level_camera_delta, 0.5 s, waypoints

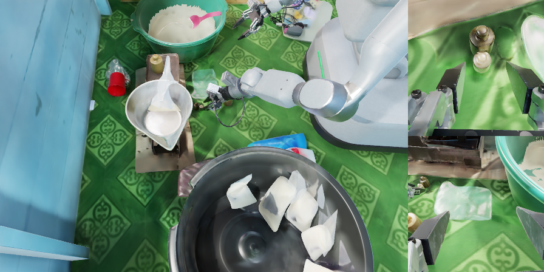R 148 788 933, -74 64 -20, -27 0 96, 72. L 9 991 691, -62 77 15, 23 -1 97, 42. Camera 1015, 1 88 47, 100 -1 0

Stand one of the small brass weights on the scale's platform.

R500500500500500500501 L489511500500500500496
